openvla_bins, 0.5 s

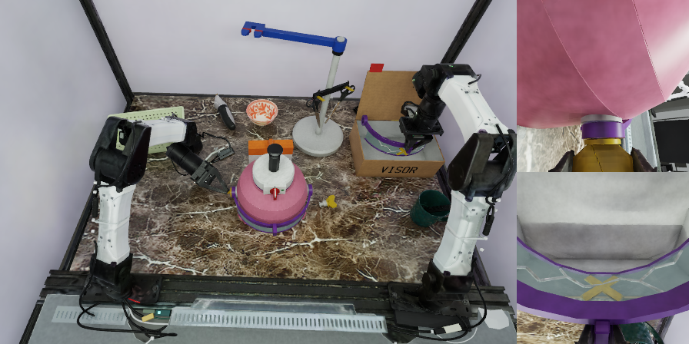R 449 -76 924, 2 60 80, 100 1 -3, 10. L -97 52 893, 78 62 -4, 2 -8 -100, 41. Camera 863, 0 -56 -83

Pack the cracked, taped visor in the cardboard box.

128 132 133 128 128 128 0 128 128 128 128 128 128 86
